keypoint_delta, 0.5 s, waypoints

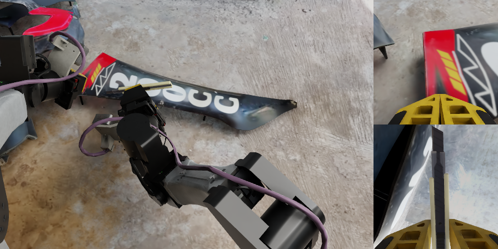R -42 736 412, -14 23 96, -42 -90 16, 15. L -177 774 462, 44 68 59, 83 -6 -55, 0. Camera 856, 7 91 42, 100 -8 0

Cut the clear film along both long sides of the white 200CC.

R480502507502480505516508500 L500517492492514489492515487
